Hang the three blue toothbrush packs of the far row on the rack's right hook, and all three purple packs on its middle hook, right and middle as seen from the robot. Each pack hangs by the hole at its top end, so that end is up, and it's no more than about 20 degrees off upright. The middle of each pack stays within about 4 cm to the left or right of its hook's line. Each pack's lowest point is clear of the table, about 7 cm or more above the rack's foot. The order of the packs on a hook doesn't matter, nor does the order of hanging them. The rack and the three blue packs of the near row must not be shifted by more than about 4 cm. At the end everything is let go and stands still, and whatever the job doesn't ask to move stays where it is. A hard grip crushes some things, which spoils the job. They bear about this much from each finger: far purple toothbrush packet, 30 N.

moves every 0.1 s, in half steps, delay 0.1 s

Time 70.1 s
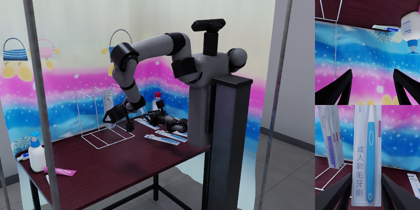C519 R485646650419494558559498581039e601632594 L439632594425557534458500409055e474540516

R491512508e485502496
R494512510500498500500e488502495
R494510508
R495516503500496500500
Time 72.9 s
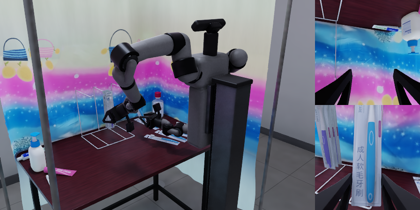C519 R479653656417490555556498583039e592633596 L439632594425557534458500409055e474540516

R496502505e490502494
hold
R500498497
R501500496
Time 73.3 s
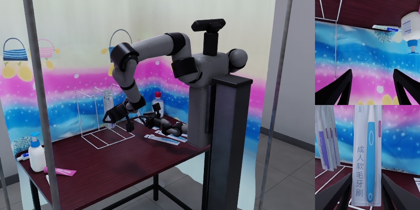C519 R478653657417489555555499583039e591633596 L439632594425557534458500409055e474540516

hold
hold
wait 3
R492506506502500501500
R484510515
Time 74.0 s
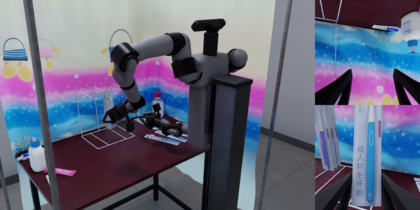C519 R478653657417489555555499583039e591633596 L439632594425557534458500409055e474540516

R476510525503500503500
R474502531
R474500528503500503500
R473498529502500504500
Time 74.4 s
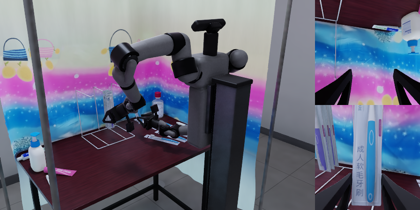C519 R474655660417487555555499583039e585633599 L439632594425557534458500409055e474540516

R474498531503500505500
R473498529
R483496520502500501517e470496501
R492494512502500501517e484500494
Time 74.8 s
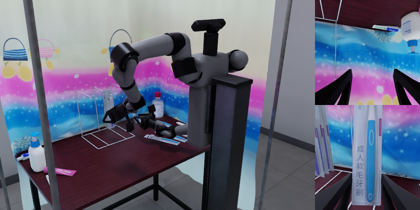C519 R470656665417484554555499584041e578632602 L439632594425557534458500409055e474540516

R499496504500502500512
hold
hold
hold
